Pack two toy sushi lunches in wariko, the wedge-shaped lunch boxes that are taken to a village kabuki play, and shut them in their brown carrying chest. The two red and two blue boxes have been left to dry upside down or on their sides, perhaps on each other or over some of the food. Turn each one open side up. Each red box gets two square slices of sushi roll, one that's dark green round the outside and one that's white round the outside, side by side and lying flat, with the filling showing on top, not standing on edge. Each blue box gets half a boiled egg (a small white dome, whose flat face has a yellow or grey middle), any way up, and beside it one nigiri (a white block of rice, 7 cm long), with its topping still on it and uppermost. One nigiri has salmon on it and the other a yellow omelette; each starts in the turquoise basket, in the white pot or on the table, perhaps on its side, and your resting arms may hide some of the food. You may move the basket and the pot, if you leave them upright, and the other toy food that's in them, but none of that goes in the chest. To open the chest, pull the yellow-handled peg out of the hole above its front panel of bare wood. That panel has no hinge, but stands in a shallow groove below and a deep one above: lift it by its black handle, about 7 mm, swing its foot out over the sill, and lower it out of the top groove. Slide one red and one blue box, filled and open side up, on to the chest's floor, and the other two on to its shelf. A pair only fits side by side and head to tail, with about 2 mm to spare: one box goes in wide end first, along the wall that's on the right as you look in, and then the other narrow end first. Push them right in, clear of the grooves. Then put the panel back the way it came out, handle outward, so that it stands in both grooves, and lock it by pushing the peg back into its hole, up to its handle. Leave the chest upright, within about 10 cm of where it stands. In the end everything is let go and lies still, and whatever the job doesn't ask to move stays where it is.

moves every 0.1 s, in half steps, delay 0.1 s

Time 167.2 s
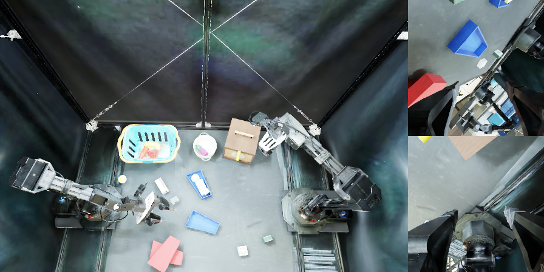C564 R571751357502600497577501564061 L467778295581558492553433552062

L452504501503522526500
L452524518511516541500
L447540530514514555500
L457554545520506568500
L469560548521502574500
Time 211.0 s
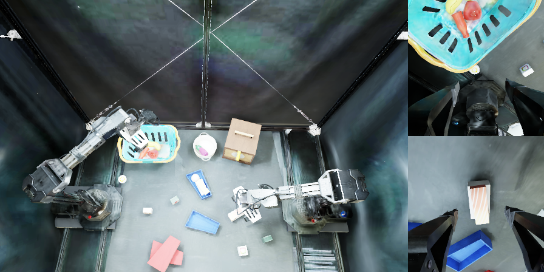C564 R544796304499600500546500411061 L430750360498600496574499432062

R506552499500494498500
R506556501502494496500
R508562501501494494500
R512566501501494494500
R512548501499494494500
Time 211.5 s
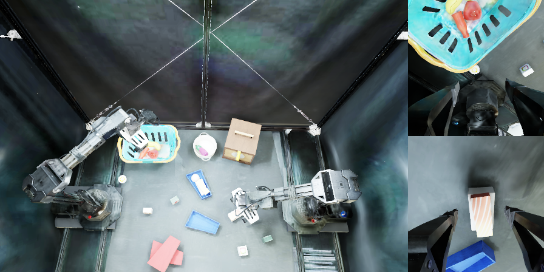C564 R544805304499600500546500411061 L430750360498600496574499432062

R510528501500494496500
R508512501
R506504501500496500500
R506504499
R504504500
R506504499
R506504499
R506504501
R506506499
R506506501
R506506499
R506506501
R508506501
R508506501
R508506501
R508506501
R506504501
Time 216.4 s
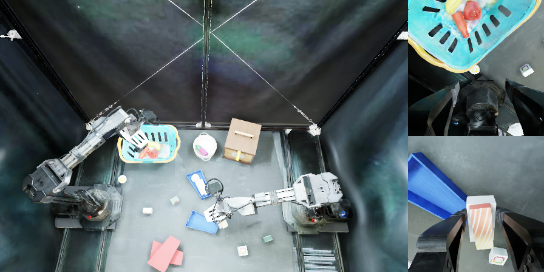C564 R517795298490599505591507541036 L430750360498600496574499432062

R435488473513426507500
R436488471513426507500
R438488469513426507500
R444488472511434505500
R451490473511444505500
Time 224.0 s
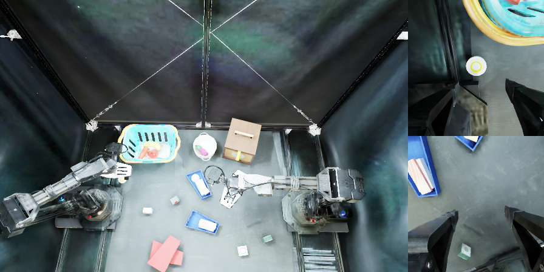C564 R530773317489599505554502584061 L407790340503599517600498497062

R601456595493522489500 L492512497
R599456595493522489500 L494508497
R599456595493522489500 L496508496
R599456595493522489500 L494508497
R593452594493522491500 L494506497
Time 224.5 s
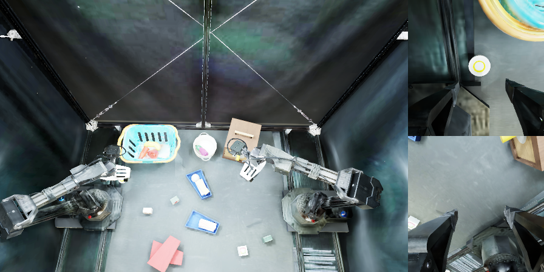C564 R553762338496600502567501574061 L406792339503598518600497498062

R591448594493522491500 L496506496
R578456584493518491500 L496506498
R567462573493516493500 L494508497
R537480546495508494500 L496506496
R513496527496504496500 L496506496
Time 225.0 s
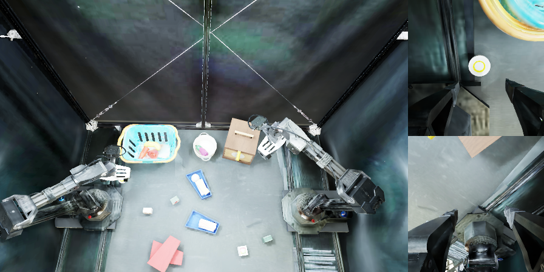C564 R571751354501600499577500564061 L406792339503598518600497498062

R497506512 L496506496
R495508509 L496506498
R495508509 L496506496
R495508509 L496506496
R493508507 L496506498
R495508509 L496506496
R495508509 L496506496
R495508509 L496506496
R495508509 L496506496
R493508507 L496506496
R495504507 L496506496
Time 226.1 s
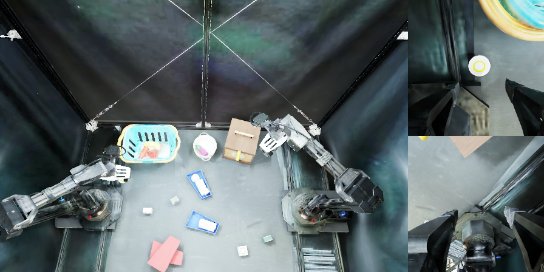C564 R572751356502600498577499564061 L406792339503598518600497498062

R496502504 L496506496
R498502502 L496506496
R498502504 L496504498
R498502504
R498502504
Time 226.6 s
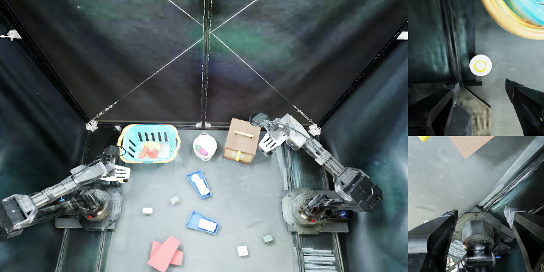C564 R572751356502600498577499564061 L405793339502598517600498498062

R498502504
hold
hold
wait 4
L500516504
L499532506
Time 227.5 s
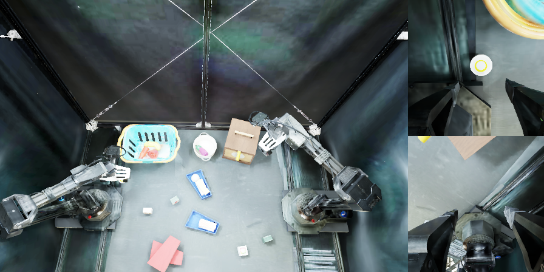C564 R572751357503600497577500564061 L405793339502598517600499498062

L499544510
L499546510
L497550508498500502500
L495552507
L496534504
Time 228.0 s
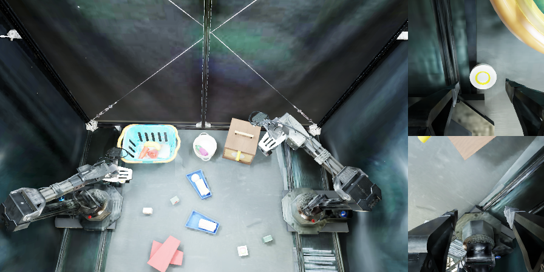C564 R572751357503600497577500564061 L405803340501599516600500498062

L498514502
L500500504
L502496504502498498500
L502496504
L502496504
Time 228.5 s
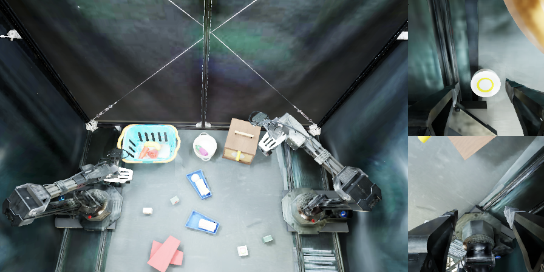C564 R572751357503600497577500564061 L404806341500599516600500498062

L504496504
L504496504
L504496504
L504496504
L504496504
L504496504
L502496504
L502496502
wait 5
L500500502500500500494
L502500502500500500494
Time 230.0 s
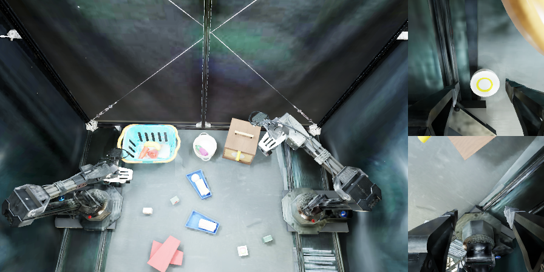C564 R572751357502600497577500564061 L404805341501599517600500499061

L500502500500500500488
L500500500500500500488
L500500500500500500488
L500502500500500500488
L500502500500500500488
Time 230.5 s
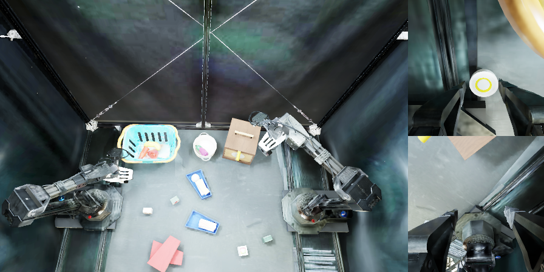C564 R572751357502600497577500564061 L404805341501599517600499499041

L500502500500500500488
L500502500500500500488
L498502498500500500494
L500502500500500500494
L500472498500500500494
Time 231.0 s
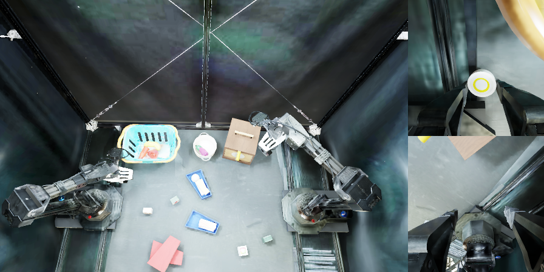C564 R572751357502600497577500564061 L405805341501599517600499499037

L502444498500500500504
L520438486500496500500
L541448475498494500500
L560466465498492500500
L568478462498492500500
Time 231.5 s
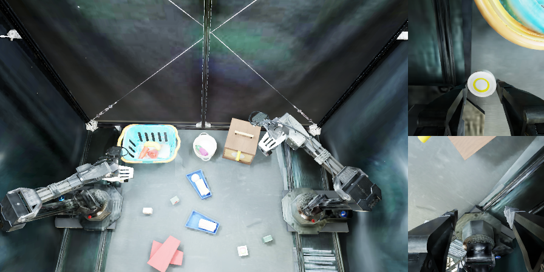C564 R572751357502600497577500564061 L409795339501599517600498504037

L551490472500496502500
L551492470500494502500
L559492467500490502500
L564490464500492502500
L566490462500492502500
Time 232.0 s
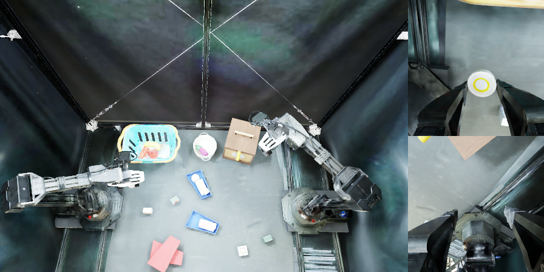C564 R572751357502600497577500564061 L422792331499599516599499513037

L568490462500490500500
L572488460500488500500
L572488460498488500500
L574488457498488500500
L572490458500488502500
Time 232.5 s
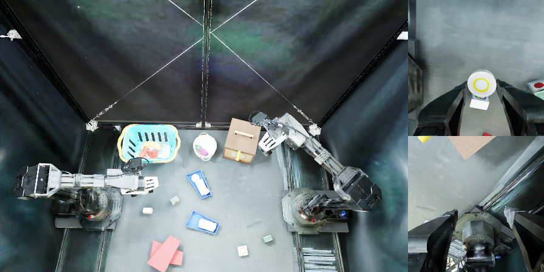C564 R572751357502600497577500564061 L437790323498599515597499523037

L572490458500488502500
L572488458500488500500
L572486458498488500500
L572486458498488500500
L571486456498488500500
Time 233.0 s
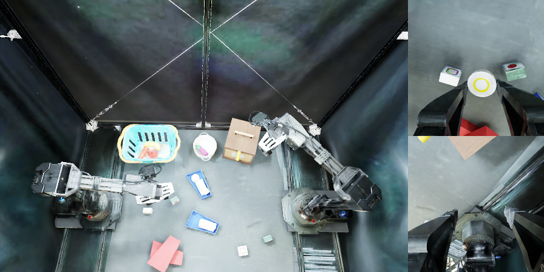C564 R572751357502600497577500564061 L453788314495599514594500533037

L571486456500488500500
L571486456500488500500
L572486458500486498500
L572484458500486498500
L571482456498488498500
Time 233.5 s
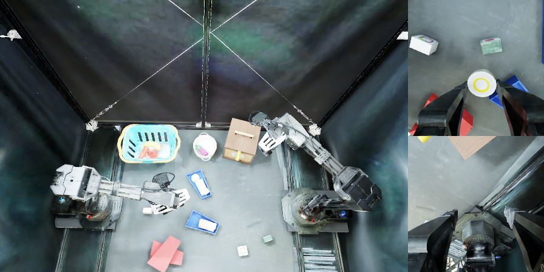C564 R572751357502600497577500564061 L469786305494599513590500543037

L571482456498488500500
L570482458500488500500
L568486458500488498500
L560492461500488498500
L547494468498492498500
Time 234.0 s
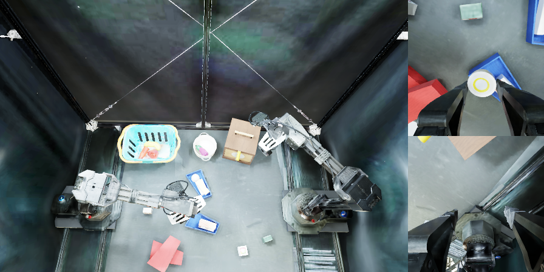C564 R572751357502600497577500564061 L485784297492599512585500552037

L528506479
L515516488500498498500
L507512493
L503510494
L500510496
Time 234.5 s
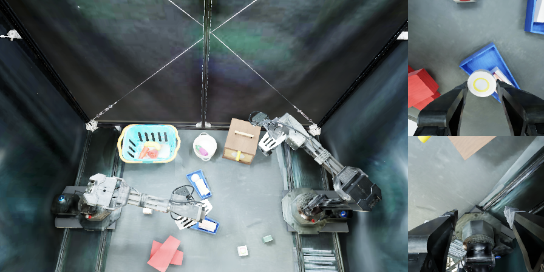C564 R572751357502600497577500564061 L490788294492599511583501555037

L498514496
L494508497
L494508497
L494508497
L494512497
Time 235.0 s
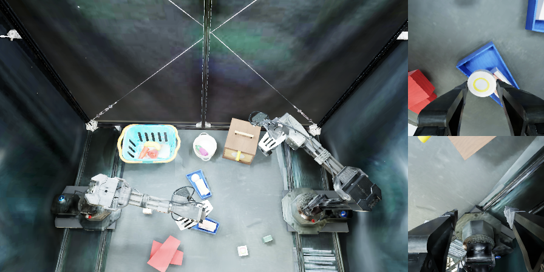C564 R572751357502600497577500564061 L491791294493599511583500555037

L494510499
L492506499
L494500499
L494498499
L494496499
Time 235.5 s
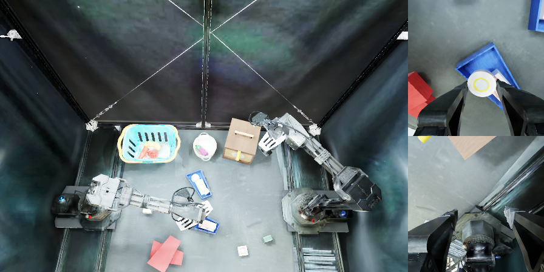C564 R572751357502600497577500564061 L491793293493599511583500555037

L494496499
L494494499
L494494499
L494494499
L494494499
L494494499
L494494499
L498492500
L498492500
L500490500
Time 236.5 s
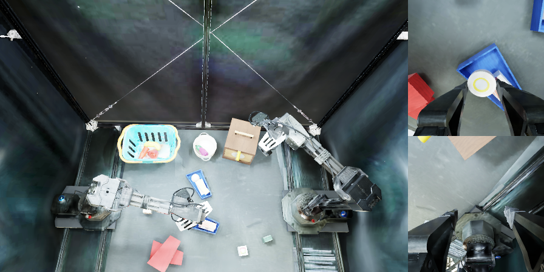C564 R572751357502600497577500564061 L490794293492599512583500555037

L500492500489500491500
L504490500476500483500
L508496501467498478500
L509500507467496476500
L507516507478498482500
L504522504489498489500
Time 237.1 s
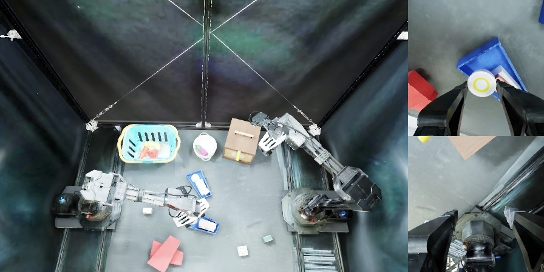C564 R572751357502600497577500564061 L491796293502600495584501555037

L502522502495498494500
L502518502
L500518502
L500522504
L498522502
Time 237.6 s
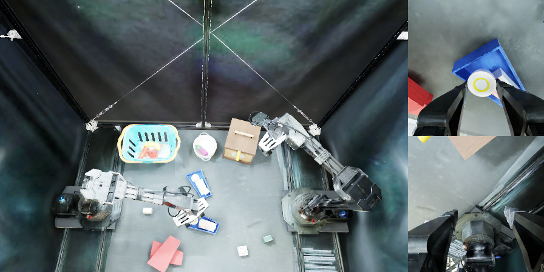C564 R572751357502600497577500564061 L491800293506599492583499556037

L498520504
L500520504
L500518504
L498512504
L498508504
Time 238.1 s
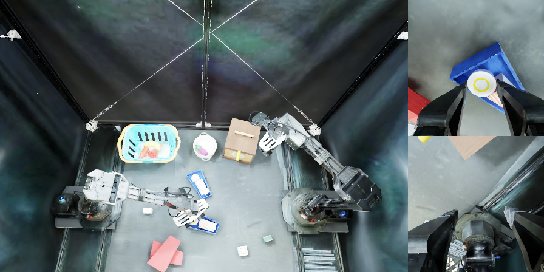C564 R572751357502600497577500564061 L491803293506599492583499556037

L498504504
L498504504
L498504504500500502514
L500502504500500502507
L500504504
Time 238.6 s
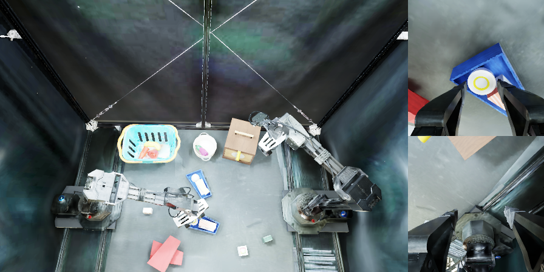C564 R572751357502600497577500564061 L491804293506599492583500556043

L502500504
L504500504
L504500504
L504500504
L504498504
L504498504
L504498504
L504498504
L504498504
L504498504
L502500504
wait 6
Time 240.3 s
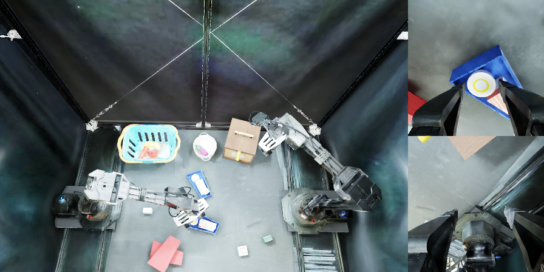C564 R572751357502600497577500564061 L491804293505600492583500556044

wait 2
L502468500
L500438500
L493416493496510498500
L491406489494518497500
L479432478487538495505
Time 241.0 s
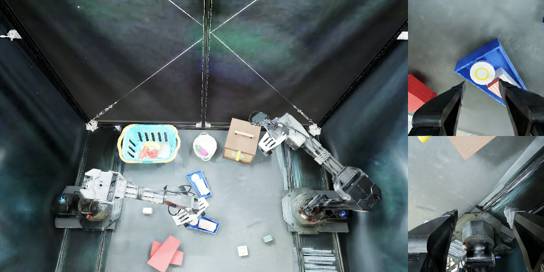C564 R572751357502600497577500564061 L490796293504599490585502552044

L466462470481554496505
L460484464480562498517
L453492461480564500514
L451492461480564500508
L451492461478566501500
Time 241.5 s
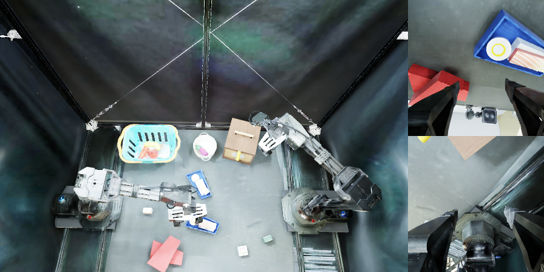C564 R572751357502600497577500564061 L484791286498597476599504509061

L449494460478566501500
L449496460478564502500
L454498463482556502500
L458502467484548504500
L471504475492528503500
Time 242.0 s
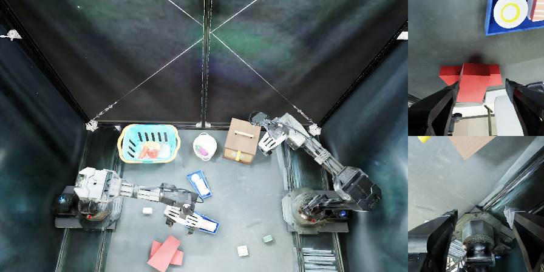C564 R572751357502600497577500564061 L476789280486593465592500462061

L482504484496512504500
L489502491
L491504493
L493502495
L493502495
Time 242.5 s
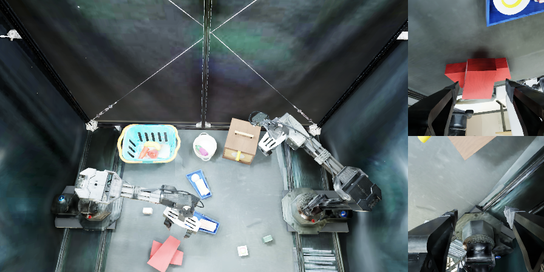C564 R572751357502600497577500564061 L474789278481592464589500454061

L495502493
L495502493
L495502493
L495500494
L495500493
L495500494
L495500494
L495500494
L496500496
L496500496
L496500496
L496500496
L496502498
L498500498
L498502498
L498500498
L498502498
L498522500
L498538502
L498540502
L498536504
L496534504
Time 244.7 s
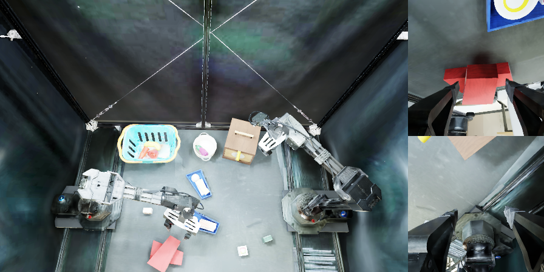C564 R572751357502600497577500564061 L473794278481591464588500453061

L496532502
L496528504
L496524504
L496522504
L496520504
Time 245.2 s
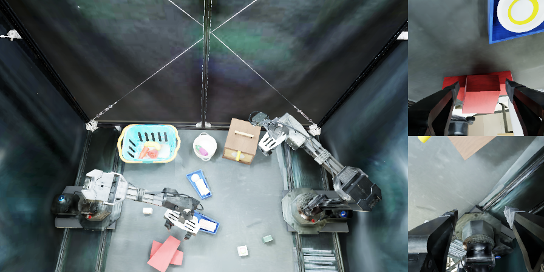C564 R572751357502600497577500564061 L473799278481591464588500453061

L496514502
L498508502
L500502504
L500496504
hold
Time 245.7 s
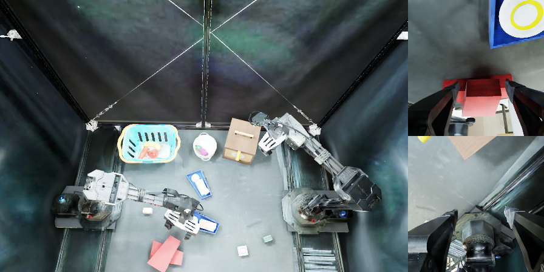C564 R572751357502600497577500564061 L473801278481591464588500453061

L502498502
L504498502
L504498504
L504498504
L504498504
L504498502
L504498502
L502498502
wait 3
L495500489500498498500
L487502477
L478504468
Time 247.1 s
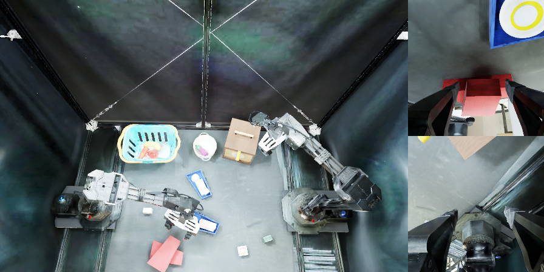C564 R572751357502600497577500564061 L473801278481591464589500454061

L471502461
L476500470
L484498484
L491496493
L494496497
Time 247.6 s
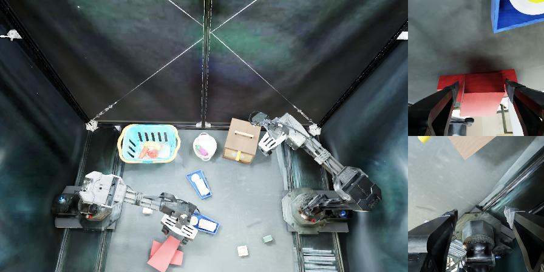C564 R572751357502600497577500564061 L470802273481591464589500454062

L494496497
L494496497
L494496497498500498492
L494498497498500498492
L496500496500502500484
L496500498500502500484
L496500498500502500484
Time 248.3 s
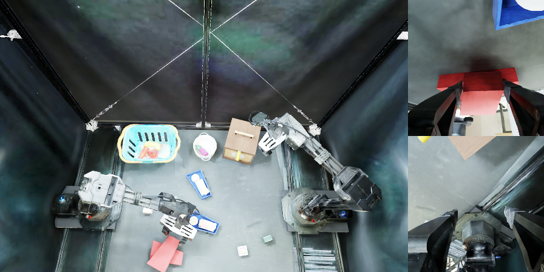C564 R572751357502600497577500564061 L470801273482591463589499455053

L498500498500502500492
L498500498500502500492
L496470498500502500492
L498440498
L500414498503508488490
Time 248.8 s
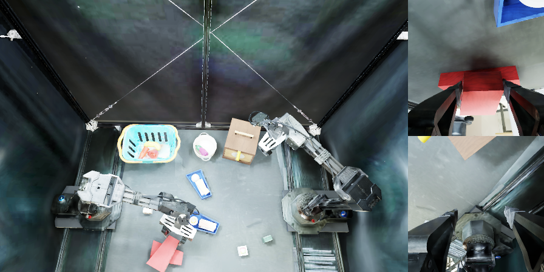C564 R572751357502600497577500564061 L469799273482591463589500455053

L506402497503512475490
L508414499505520453490
L510428499505524437490
L508436501508528429490
L504440504510528428490
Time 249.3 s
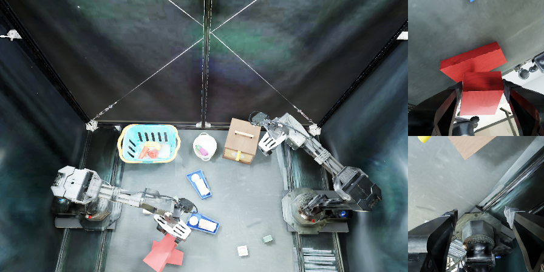C564 R572751357502600497577500564061 L470781273505594466580476445053

L501438506510530428490
L499438506512528428490
L510440499512528428490
L521444490514528428490
L551456472514528430490
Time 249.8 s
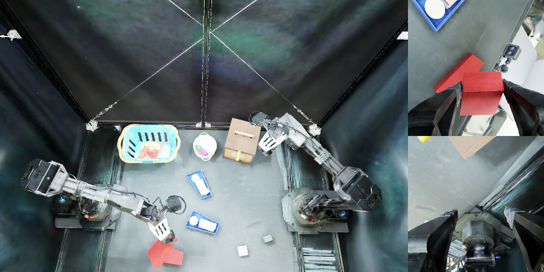C564 R572751357502600497577500564061 L471767274548581467544445429053

L576466457516528428490
L606488442518522431490
L627508433519516433490
L618520436521512441490
L586516460521506457490
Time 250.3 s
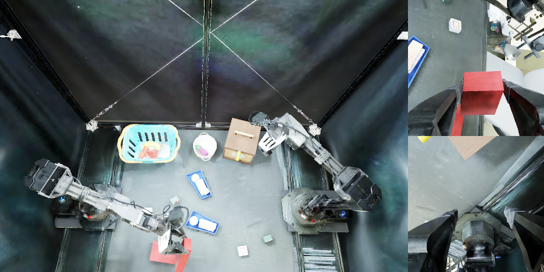C564 R572751357502600497577500564061 L490762264578552465501443418053

L587518468523496457490
L592530477529486450490
L594536479540484443490
L573540490548480444490
L556542500552476448490
